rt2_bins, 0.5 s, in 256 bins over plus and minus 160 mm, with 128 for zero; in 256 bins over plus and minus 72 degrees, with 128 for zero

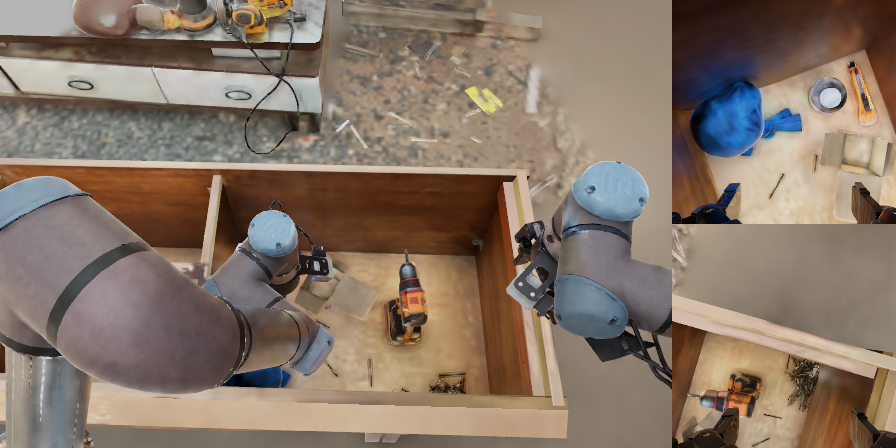R 390 -282 543, 0 0 -100, -97 -26 0, 87. L 452 141 300, 0 1 -100, 94 -35 0, 87. Camera 48 30 1408, 46 1 -89, 2 -100 0

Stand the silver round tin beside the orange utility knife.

0 128 128 128 128 128 128 1 128 128 127 128 128 128 0
